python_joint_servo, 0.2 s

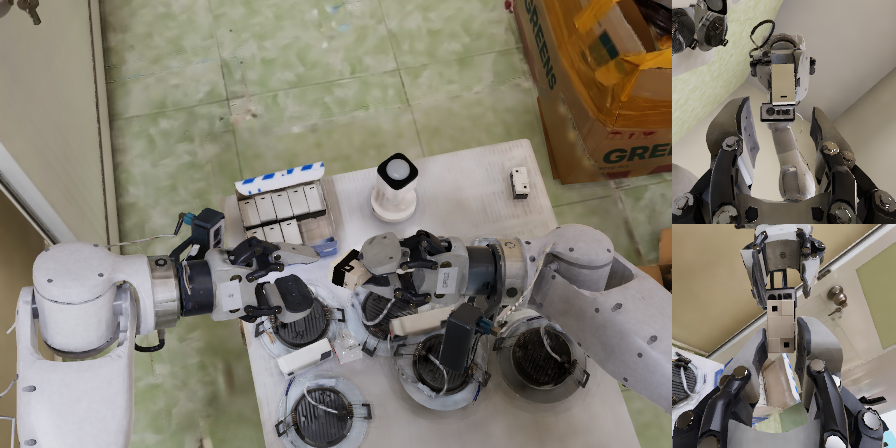R joints -62 -50 37 -73 -108 -8 -61, 418 -40 245, 11 98 15, 54 -19 82, 23. L joints 76 -86 -85 -85 3 41 -82, 418 21 262, 8 -96 -28, 54 -19 82, 46. Camera 130 34 1128, 37 -5 -93, -15 -99 0
right.servo_j([-1.083, -0.870, 0.648, -1.277, -1.891, -0.139, -1.067])
right.gripper.move(0.023)
left.servo_j([1.335, -1.502, -1.481, -1.491, 0.049, 0.711, -1.437])
left.gripper.move(0.046)

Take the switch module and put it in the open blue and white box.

right.gripper.move(0.009)
left.servo_j([1.336, -1.520, -1.468, -1.486, 0.056, 0.708, -1.418])
